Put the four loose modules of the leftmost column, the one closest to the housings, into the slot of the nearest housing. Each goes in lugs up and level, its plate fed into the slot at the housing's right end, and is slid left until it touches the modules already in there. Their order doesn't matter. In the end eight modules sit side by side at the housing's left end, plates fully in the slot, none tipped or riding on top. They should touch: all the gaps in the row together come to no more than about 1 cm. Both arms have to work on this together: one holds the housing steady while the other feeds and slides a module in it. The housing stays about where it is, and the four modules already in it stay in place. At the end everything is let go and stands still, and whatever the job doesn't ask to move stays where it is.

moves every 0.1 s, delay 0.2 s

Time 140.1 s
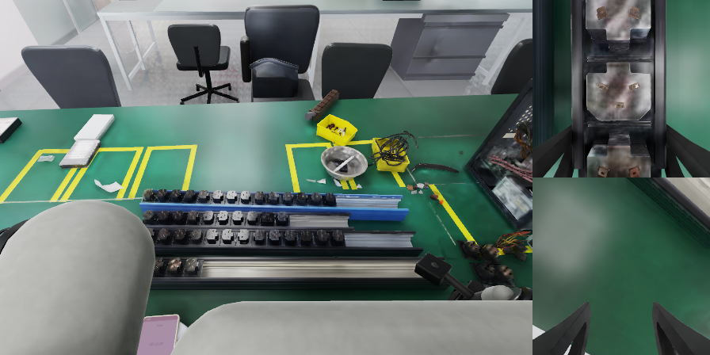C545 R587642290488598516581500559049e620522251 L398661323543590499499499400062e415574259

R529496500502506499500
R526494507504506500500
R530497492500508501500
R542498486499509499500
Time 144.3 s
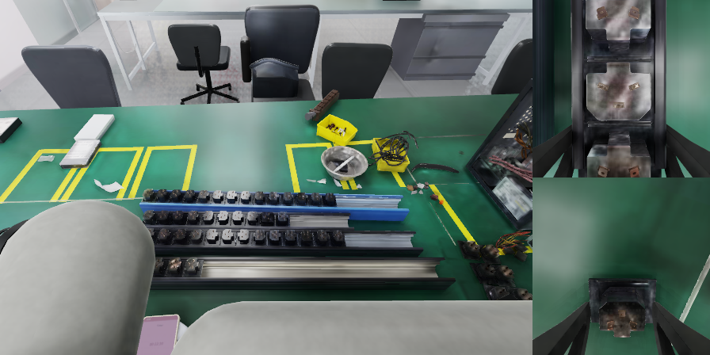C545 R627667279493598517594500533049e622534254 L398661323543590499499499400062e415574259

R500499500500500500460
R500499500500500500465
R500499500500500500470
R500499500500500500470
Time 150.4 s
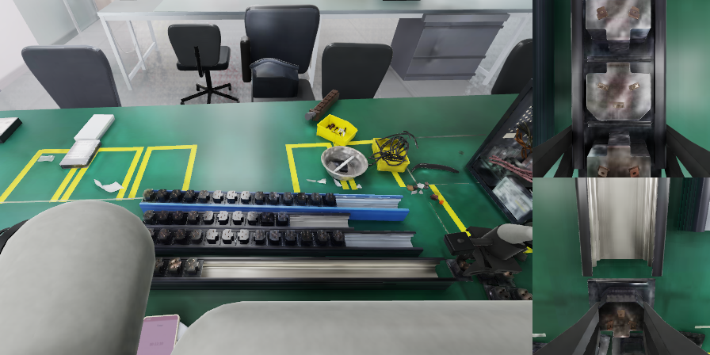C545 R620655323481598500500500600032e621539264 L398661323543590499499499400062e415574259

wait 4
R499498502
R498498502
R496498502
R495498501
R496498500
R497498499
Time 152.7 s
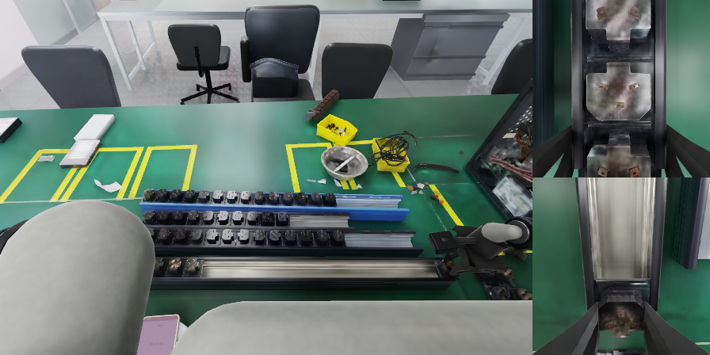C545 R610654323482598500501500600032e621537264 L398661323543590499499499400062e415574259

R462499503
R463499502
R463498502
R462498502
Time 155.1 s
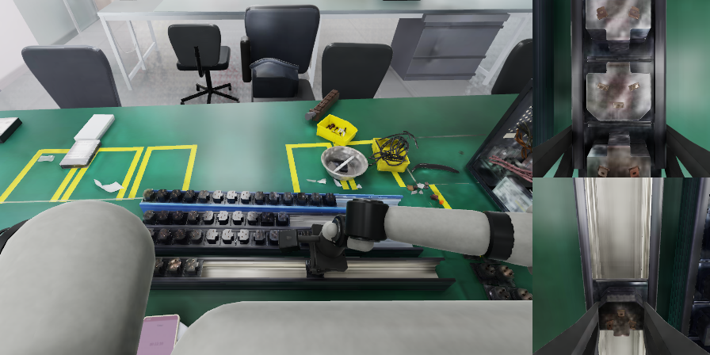C545 R529653324483598500502501600032e602566286 L398661323543590499499499400062e415574259

R462497501
R463498502
R463498501
R463497501
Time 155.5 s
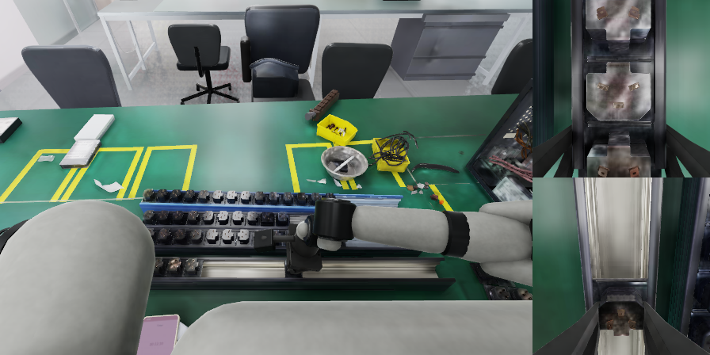C545 R517653324482598500502501600032e593572291 L398661323543590499499499400062e415574259

R464497501
R464497501
R464497501
R464497501
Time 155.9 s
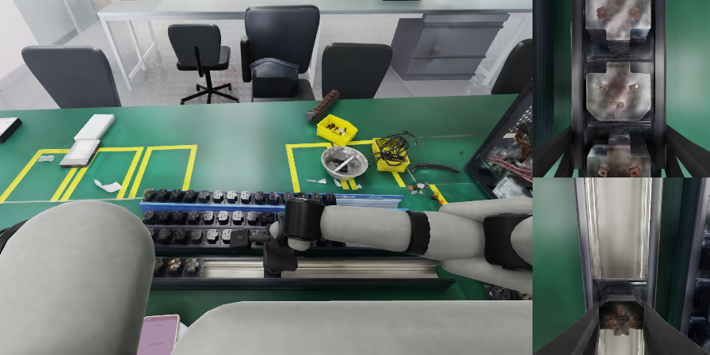C545 R504653324482598500501501600032e583577294 L398661323543590499499499400062e415574259

R465497501
R465497500
R466497500
R466497500
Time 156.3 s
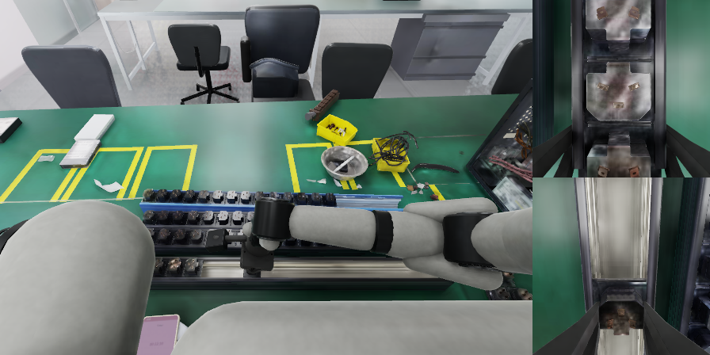C545 R492653324482598500501500600032e572580297 L398661323543590499499499400062e415574259

R466497500
R468497500
R473497500
R478497500
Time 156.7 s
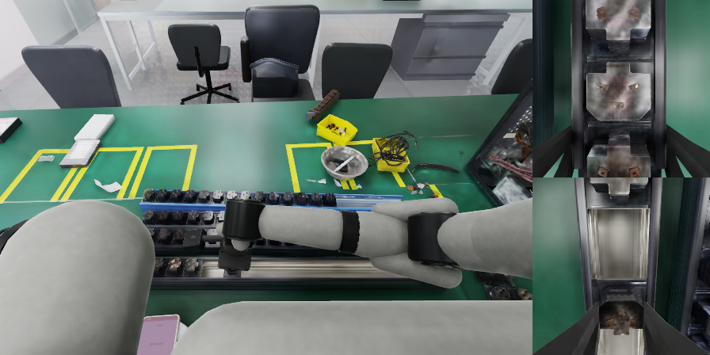C545 R480653324482598500501500600032e561581298 L398661323543590499499499400062e415574259

R486498500
R488498500e490494503
R487498500e489494503
R487497500
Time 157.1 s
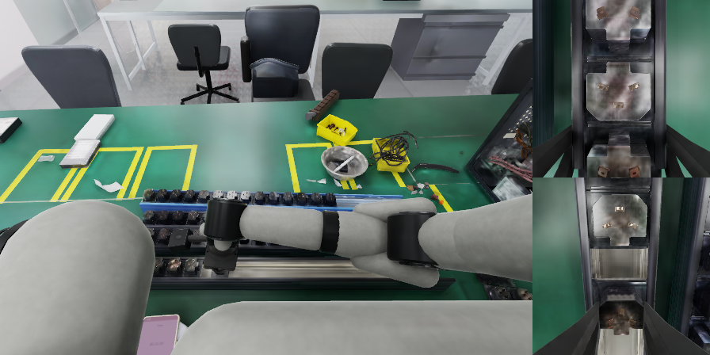C545 R474653324482598500501500600032e555582299 L398661323543590499499499400062e415574259

R488497500
R489498500
R488498500
R490498500
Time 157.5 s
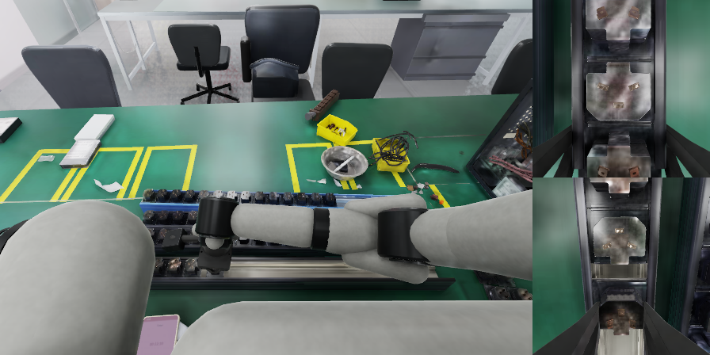C545 R471653324482598500501500600032e551580299 L398661323543590499499499400062e415574259

R491497500
R492498500
R493498500
R495498500
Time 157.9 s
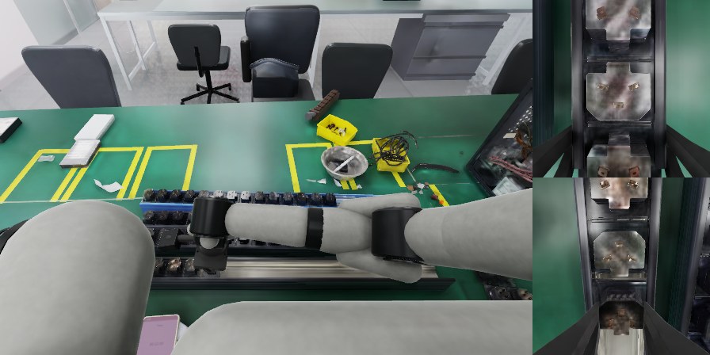C545 R469653324482598500501500600032e549580299 L398661323543590499499499400062e415574259

R496498500
R496498500
R496498500
R497498500
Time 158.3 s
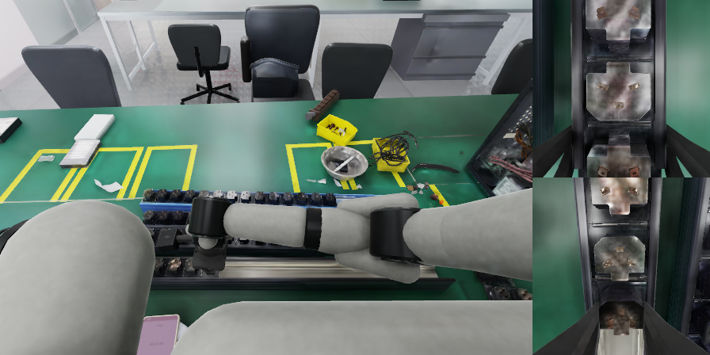C545 R468653324482598500501500600032e549580299 L398661323543590499499499400062e415574259

R498498500
R498498500
R499498500
R499498500
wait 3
R500499500500500500519 L500499500500500500515
R500498500500500500519 L500499500500500500515
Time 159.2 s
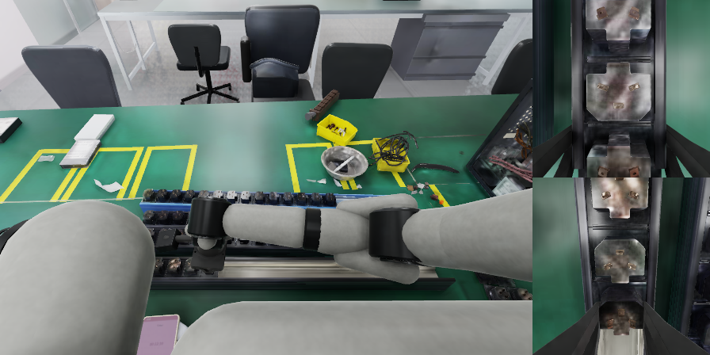C545 R468653324482598500501500600032e548580299 L398661323543590499499499400062e415574259

R501499500500500500512 L500499500500500500514
R503501500
R503501500
hold
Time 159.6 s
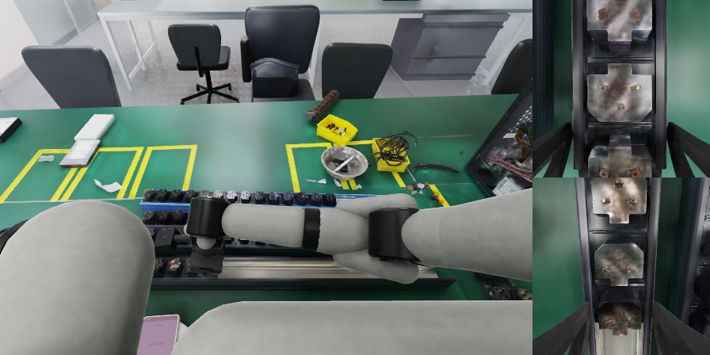C545 R467653324481598501501500600049e548580299 L398661323543590499499499400075e415574259

hold
R504496500 L497494500
R506492499 L495489500
R511486500 L491481500
R515483501 L488475499
R518481501 L486473497
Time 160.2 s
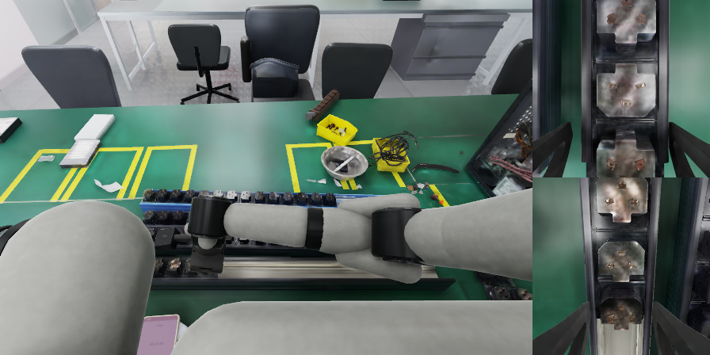C545 R468650324480598501500499600049e550580299 L398658324544590500500501400075e415572259

R518480500 L485472498
R516483500 L486476498
R514486500 L489480498
R509493500 L495489498
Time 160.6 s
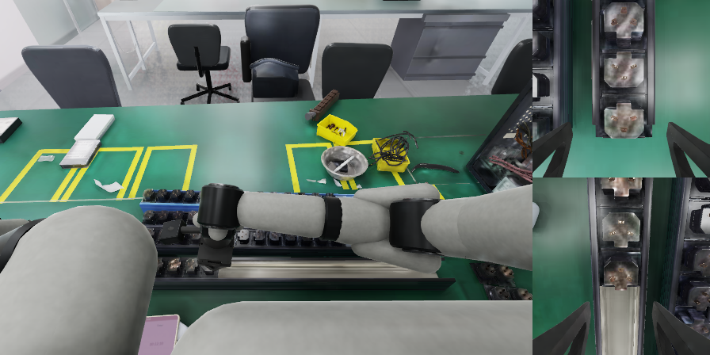C545 R472644324480598502500498600049e555578301 L394649324544590500499500400075e412567258

R505497500e502492504 L497495499e499492503
R502499499e501494503 L499498499e499494503
R503499503 L499497500
R502500502 L498496501
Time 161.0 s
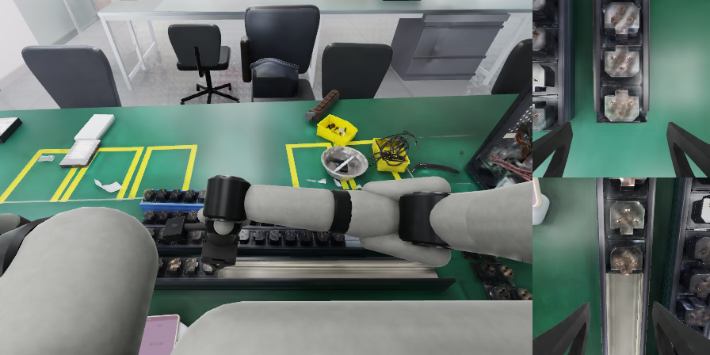C545 R475640323480598500500500600049e558575302 L392645323543590499499499400075e411563258

R502500502 L499498501
L499498501
hold
hold
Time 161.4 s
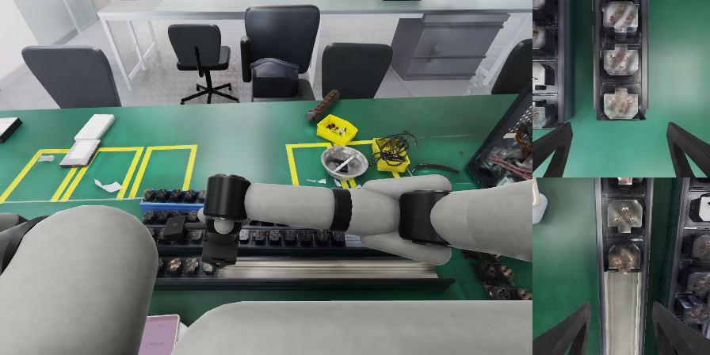C545 R475640323481598500500500600049e558575303 L391644324543590499499499400075e411562258

hold
hold
hold
hold
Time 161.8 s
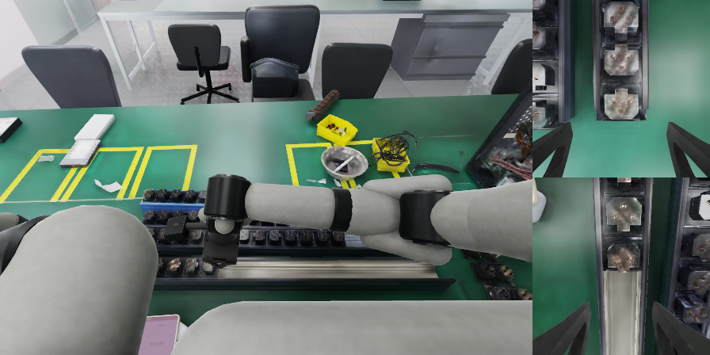C545 R476640323481598500500500600049e558575303 L391644324543590499499499400075e411562258

hold
hold
hold
hold
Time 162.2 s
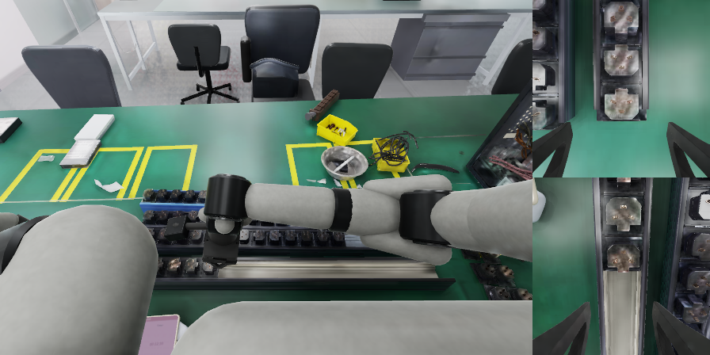C545 R476640323481598500500500600049e558575303 L391644324543590499499499400075e411562258

hold
hold
hold
hold
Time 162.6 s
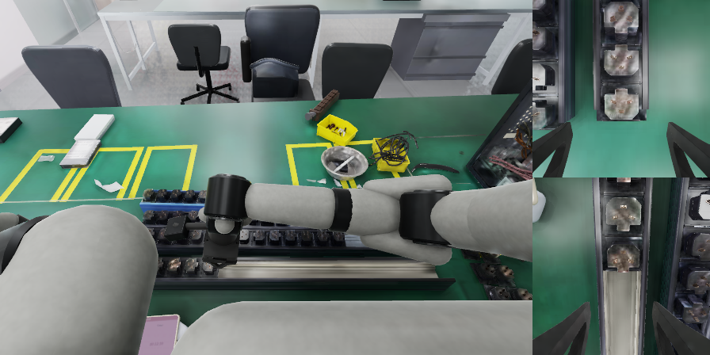C545 R476640323481598500500500600049e558575303 L391644324543590499499499400075e411562258

done
